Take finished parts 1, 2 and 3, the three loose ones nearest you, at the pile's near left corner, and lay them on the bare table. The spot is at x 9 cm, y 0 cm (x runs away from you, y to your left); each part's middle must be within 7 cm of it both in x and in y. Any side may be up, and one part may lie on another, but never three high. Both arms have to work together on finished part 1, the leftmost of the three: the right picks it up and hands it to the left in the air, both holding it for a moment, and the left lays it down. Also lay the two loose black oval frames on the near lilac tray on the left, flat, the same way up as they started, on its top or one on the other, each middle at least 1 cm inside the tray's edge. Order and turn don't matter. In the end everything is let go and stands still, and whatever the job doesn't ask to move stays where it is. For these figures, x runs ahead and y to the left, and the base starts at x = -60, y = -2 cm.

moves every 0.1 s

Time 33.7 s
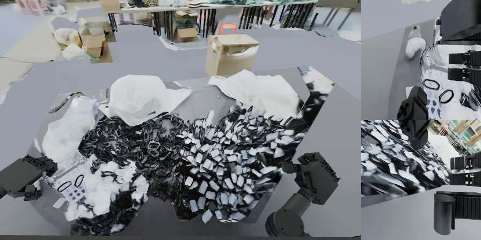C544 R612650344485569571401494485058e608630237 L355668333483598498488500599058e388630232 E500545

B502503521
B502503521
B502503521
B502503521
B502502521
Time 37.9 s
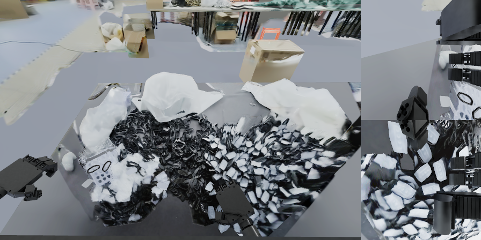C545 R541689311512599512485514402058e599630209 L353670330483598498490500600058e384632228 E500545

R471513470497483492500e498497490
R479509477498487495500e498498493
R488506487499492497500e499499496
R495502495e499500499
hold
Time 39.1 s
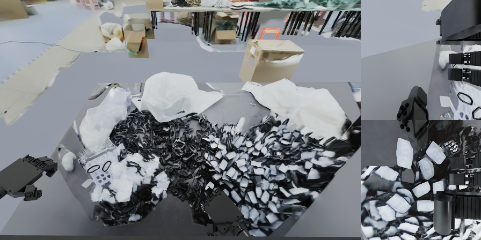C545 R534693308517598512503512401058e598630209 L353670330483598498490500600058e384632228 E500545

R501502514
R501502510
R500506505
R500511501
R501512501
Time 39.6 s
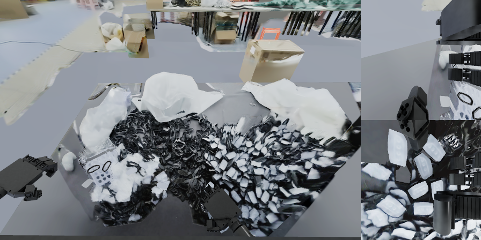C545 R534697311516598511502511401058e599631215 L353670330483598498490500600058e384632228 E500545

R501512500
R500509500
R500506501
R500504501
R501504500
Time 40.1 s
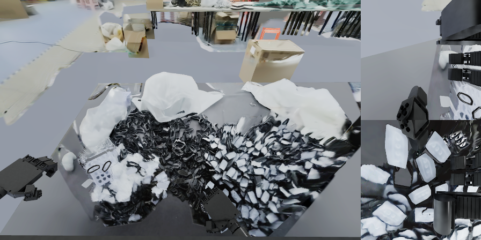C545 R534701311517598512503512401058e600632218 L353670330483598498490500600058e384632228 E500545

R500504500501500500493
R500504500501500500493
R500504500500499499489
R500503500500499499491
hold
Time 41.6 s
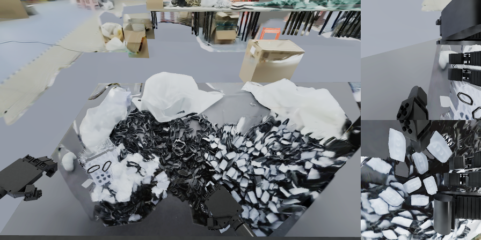C545 R534691312518597513504513401044e596630209 L353670330483598498490500600058e384632228 E500545

R499496499
hold
hold
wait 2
R498500500499501502500e499500501
R491500501496503508500e497501504
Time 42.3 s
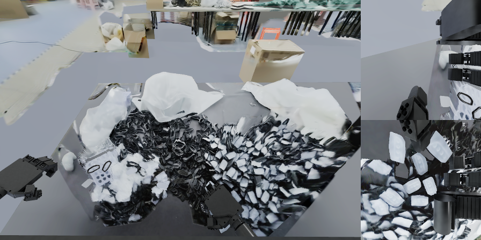C545 R533690311514598511502511401044e594630209 L353670330483598498490500600058e384632228 E500545

R481499503492504515500e494503509
R472495506489506521500e492504513
R464491507486508527500e489504517
R457485508484509531500e487504519
R452477511482509535500e486504522
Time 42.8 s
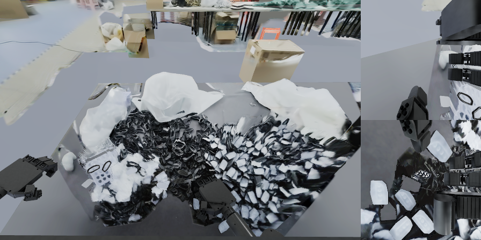C545 R515685314467593488490484402044e589631217 L353670330483598498490500600058e384632228 E500545

R448469513480509539500e485503525
R448460514479508540500e484502526
R450453516479508540500e484501526
R454447518478508540500e484499526
R460446519479506538500e484498525
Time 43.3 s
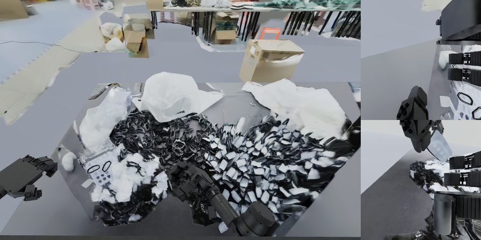C545 R489662323411536471504443418044e581632230 L353670330483598498490500600058e384632228 E500545

R466445518480505537500e486497524
R473449517481504532500e487497522
R479454516483503528500e488496519
R484461513486503523500e490496515
R490472510490502516500e493497511
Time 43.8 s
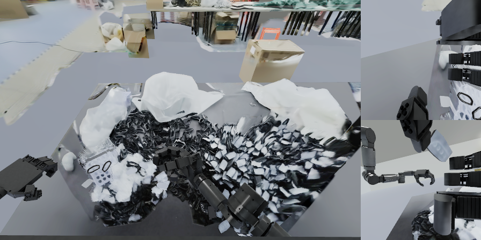C545 R477638331406477475534431436044e575630240 L353670330483598498490500600058e384632228 E500545

R494484506494500509500e496498507
R498494502498500504500e499499503
hold
hold
hold
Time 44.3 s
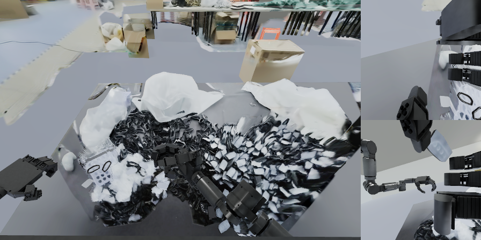C545 R476635332407470477538430439044e575630241 L353670330483598498490500600058e385632228 E500545

hold
hold
hold
L517503503501503496500e506501502
L562508511505510486500e521503509
L619503520511518473500e541503518
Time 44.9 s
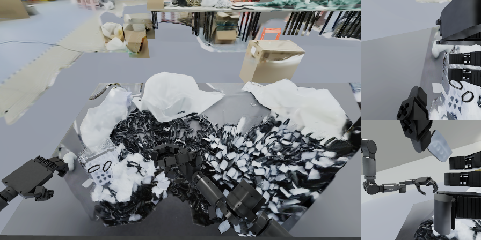C545 R476635332407470477538430439044e575630241 L371672332497600503500497600058e390633231 E500545

L662480525517524464500e556499526
L603479515512515477500e536498517
L606457512516516475500e538494519
L645423509525522465500e553487527
L598442503517515477500e537490518
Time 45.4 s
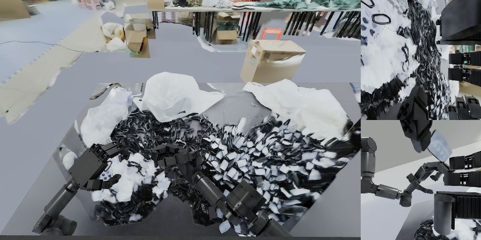C545 R481637335408470475539430440044e582632246 L444651340553581526521458588058e421631243 E500545

L574439497515511479500e531488515
L582424492519513476500e535484517
L562436491516510481500e528486514
L521475496506503493500e511494505
L503495499
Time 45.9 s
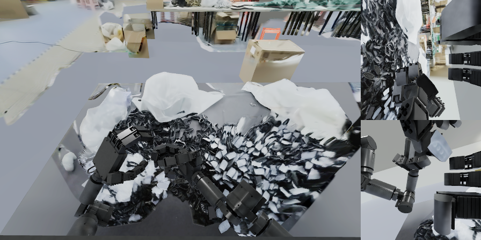C545 R481637335408470475539430440044e582632246 L470626338575557532518435574058e433626249 E500545

hold
hold
hold
L503502501500500500488
L506505502500500500488
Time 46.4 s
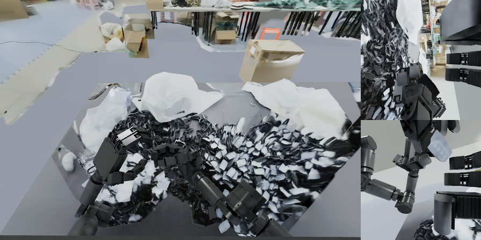C545 R481637335408470475539430440044e582632246 L471627338575557532517436575043e433626249 E500545

L507506502500500500507
L506505501
L505504501
L505504501
L504503501
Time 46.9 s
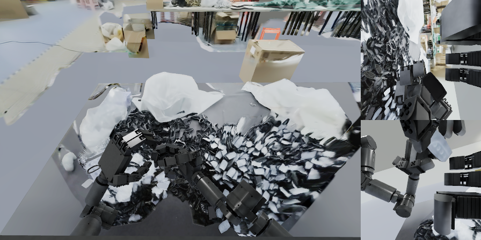C545 R481637335408470475539430440044e582632246 L473630338575558532517436575045e432626251 E500545

L504503501
L503503501
L503502501
L503502501
L503502500
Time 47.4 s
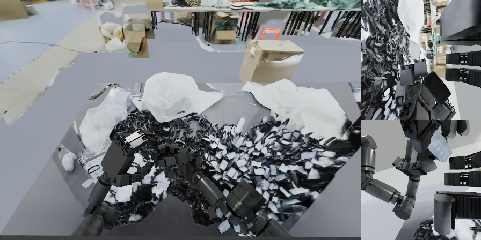C545 R481637335408470475539430440044e582632246 L475631339575558532517436575045e432625252 E500545

L502502500
L502502501
L502501501500500500493
L502501500500500500493
L502501500
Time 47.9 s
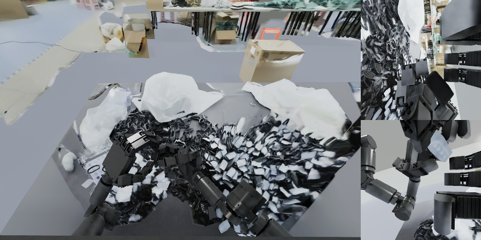C545 R481637335408470475539430440044e582632246 L476632339575558532517436575036e432625253 E500545

L502501500
L502501500
L502501501
L502501501
L502501500
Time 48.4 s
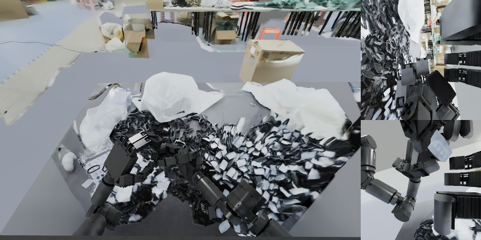C545 R481637335408470475539430440043e582632246 L477633339575558532517436575037e432625254 E500545

L502501500
L502501500
L501501500500501500483
L500500500500501500483
hold
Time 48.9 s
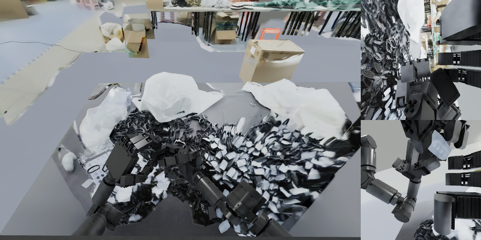C545 R481637335408470475539430440041e582632246 L478633339575558531518436575022e432625254 E500545

hold
hold
hold
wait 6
R500501500500500500514
R500500500500500500514
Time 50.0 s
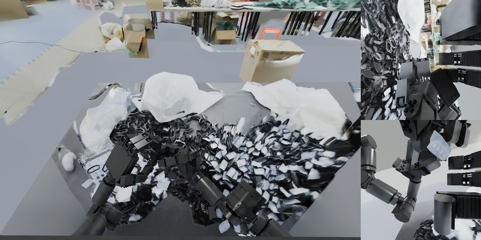C545 R481637334408470474539431440050e582632246 L478633339575558531518436575022e432625254 E500545

R500500500500500500507
hold
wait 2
R499500499500499499500
R498499499501497499500
R498499500501497499500
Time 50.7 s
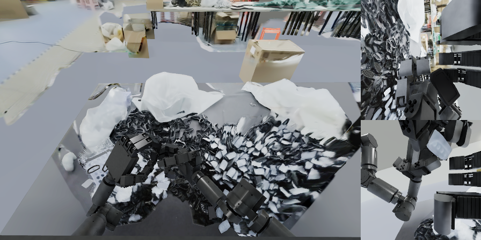C545 R481637334408471472540431440053e583632248 L478633339575558531518436575022e432625254 E500545

R498500500501498499500
R499500500501499499490
R500500499500499499490
hold
hold
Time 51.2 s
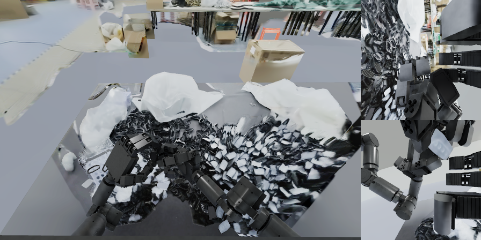C545 R480637334409472471540430440045e584632250 L478633339575558531518436575022e432625254 E500545

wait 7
R499500501
R498500501
hold
hold
hold
hold
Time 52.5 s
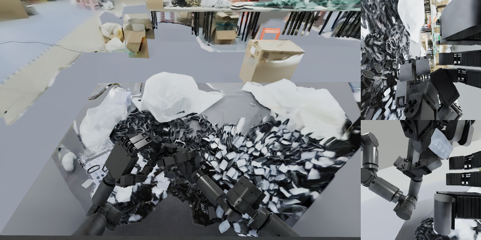C545 R480637334408473471540430441045e584632250 L478633340575558532518436575022e432625254 E500545

R500500500500500500519
R500500500500500501519
R500500500500500501509
hold
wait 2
R503502501
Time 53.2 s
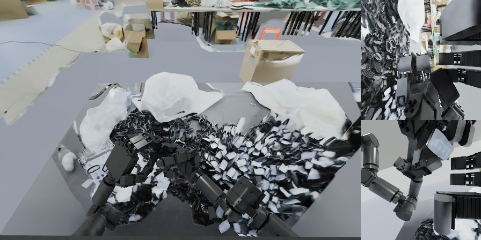C545 R480637334409472470541431440060e584632250 L478633339575558531518436575022e432625254 E500545

R507505502
R508506502
R507505503
R506504502
R505503502
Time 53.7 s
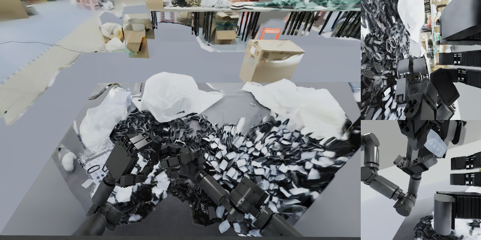C545 R483639335409472470540431440060e587632251 L478633339575558531518436575022e432625254 E500545

R505504502
R505503502
R504503501
R503502501
R503502501
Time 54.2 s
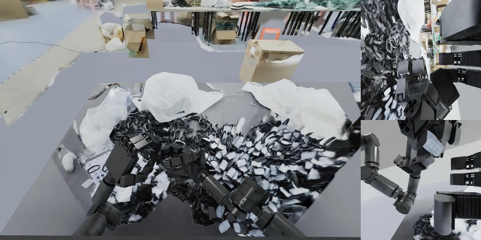C545 R485641336409472470540431440060e588632251 L478633339575558531518436575022e432625254 E500545

R503502501
R503502501
R502502501
R502502501
R502501501
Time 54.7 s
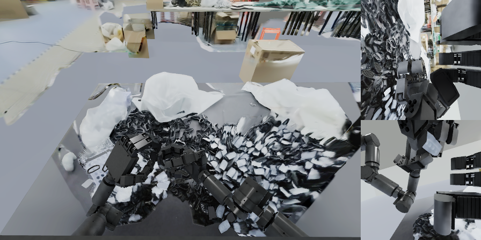C545 R487642337409472470540431440060e589632251 L478633339575558531518436575022e432625254 E500545

R502501500
R502501500
R502502501
R502501501
R502501501
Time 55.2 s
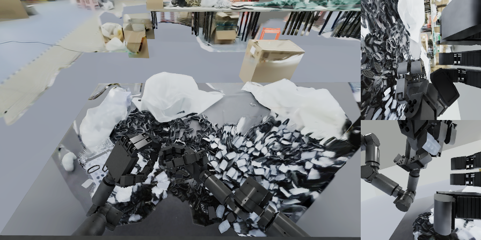C545 R488642337409472470540431440060e590632252 L478633339575558531518436575022e432625254 E500545

R502502501
R502501500
R502501500
R501502500
hold
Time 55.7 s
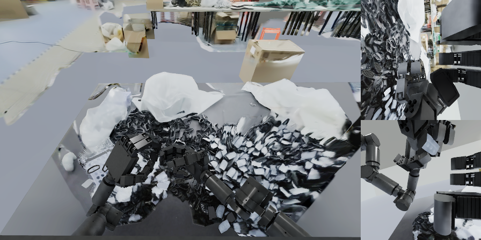C545 R488643337409472470540431440060e591632252 L478633339575558531518436575022e432625254 E500545

hold
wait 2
R501500501501500499500e500500500
R502500501505499497500e501500500
R505500502509498495500e502500500
R507501503513497493500e502500500
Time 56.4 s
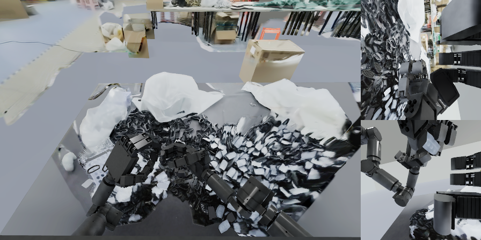C545 R490643338408480466539435435060e591632252 L478633339575558531518436575022e432625254 E500545

R509503504516496491500e502500501
R511505503520496488500e503500501
R514507503522495487500e503500500
R515513501525494483500e504500501
R517517500526493481500e504499501
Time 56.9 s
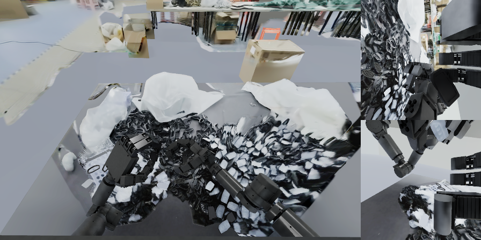C545 R497648339412519457532457416061e592632252 L478633339575558531518436575022e432625254 E500545

R520519498526492481500e505500501
R523526497529491478500e505499501
R526529495528490478500e504499501
R528532493527489477500e504499500
R531536491527488477500e504499500
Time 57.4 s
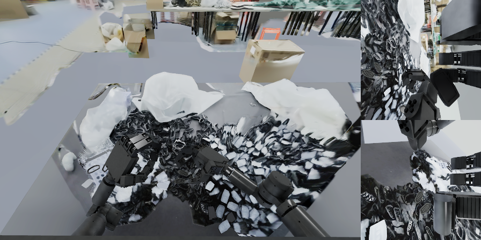C545 R510663337438572467538490408061e595632252 L478633339575558531518436575022e432625254 E500545

R533537490526487478500e503499500
R534536488524487479500e503499500
R535535485522486480500e503500499
R536534483520485481500e503499499
R535532482518485483500e503499500
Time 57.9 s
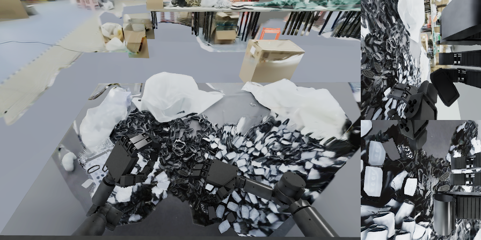C545 R528681329476597493561510421061e596632252 L478633339575558531518436575022e432625254 E500545

R534529481516485485500e502499500
R532525480514486487500e502499499
R528521480512487490500e501500499
R525518481509488492500e501499500
R521514483507489493500e501499501
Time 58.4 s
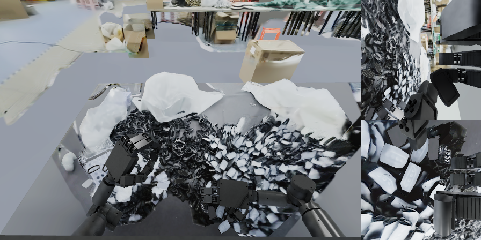C545 R543693319495599512580512442061e597631252 L478633339575558531518436575022e432625254 E500545

R517510486506491495500e501500500
R512507489504494497500e501500500
R507504494502497498500e500500500
R503501498e500500500
hold
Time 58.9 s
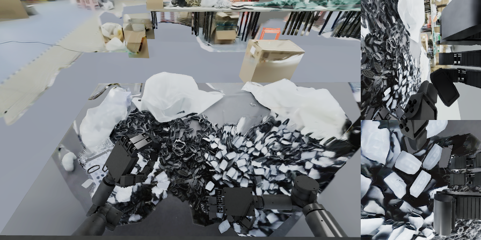C545 R548696315498599517585510449061e597631252 L478633339575558531518436575022e432625254 E500545

hold
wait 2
L504505500499500501500e500500500
L512516498497502506500e498502496
L523531494494504513500e496504490
L530547488492506520500e495505485
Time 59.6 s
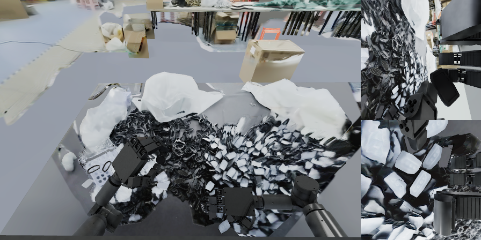C545 R548696315498598517585511449061e597631252 L485642338568569525529443577022e430626252 E500545

L533559481491507525500e493506481
L531566476492507529500e491506478
L526570470494506531500e490506477
L518569467496506531500e490505476
L511562466498506529500e490504478
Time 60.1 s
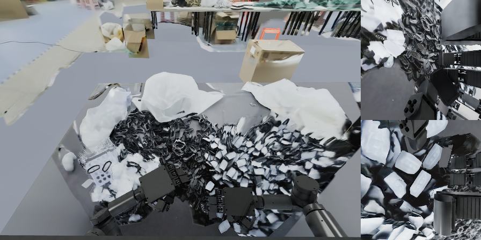C545 R548696315498598517585511449061e597631252 L499677324524597510560477576022e426629241 E500545

L505552470501505527500e490503479
L500540474503504522500e491502482
L498528481503503516500e493501486
L498516489502501510500e496501492
L499506496501500504500e498500496
